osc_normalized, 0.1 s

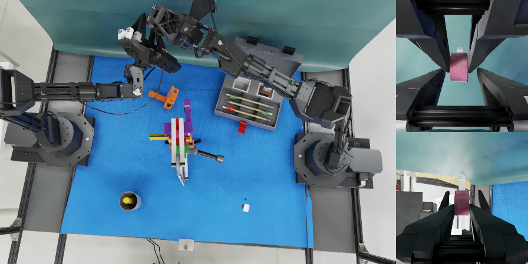R 279 127 374, 51 74 -45, 5 -54 -84, 16. L 294 148 359, 99 -9 13, 6 -55 -83, 39. Camera -195 -21 1047, 25 1 -97, 8 -100 1

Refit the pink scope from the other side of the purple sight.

[-0.005, 0.000, 0.004, 0.000, 0.000, 0.000, 1.00, -0.002, 0.000, 0.000, 0.000, 0.000, 0.000, -0.22]
